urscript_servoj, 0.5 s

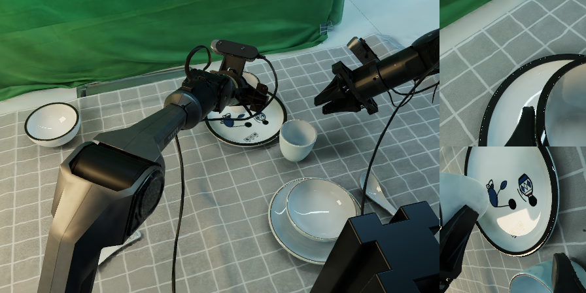R joints -16 115 -71 52 55 -26, 415 -251 90, 29 66 -69, -26 -64 -72, 25. L joints -39 131 -106 3 18 -2, 492 -94 94, 60 -47 -65, -62 -78 -1, 73. Camera -92 109 661, 61 -16 -77, -26 -97 0
servoj([-0.2818, 2.0005, -1.2399, 0.9127, 0.9517, -0.4537]) # right
rq_move(190) # right
servoj([-0.6732, 2.2944, -1.8541, 0.0485, 0.3213, -0.0310]) # left
rq_move(67) # left

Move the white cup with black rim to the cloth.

servoj([-0.2828, 2.0005, -1.2418, 0.9134, 0.9547, -0.4538]) # right
rq_move(189) # right
servoj([-0.6730, 2.2795, -1.8622, 0.0436, 0.3190, -0.0283]) # left
rq_move(172) # left
